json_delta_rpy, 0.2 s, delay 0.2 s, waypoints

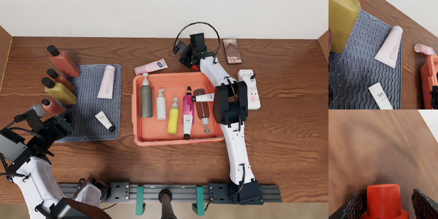R 654 -86 28, 63 25 -74, 72 -54 44, 50. L 260 385 182, 87 -15 -47, 13 -85 52, 92. Camera 53 30 802, 36 -1 -93, 1 -100 2

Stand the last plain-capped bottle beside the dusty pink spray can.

{"right": {"position": {"x": 0.8, "y": 3.7, "z": 3.9}, "rotation": {"roll": 0.7, "pitch": 0.0, "yaw": 0.4}, "grip": 0.53}, "left": {"position": {"x": 31.4, "y": -56.0, "z": 35.8}, "rotation": {"roll": -25.0, "pitch": 2.2, "yaw": -4.4}, "grip": 1.00}}
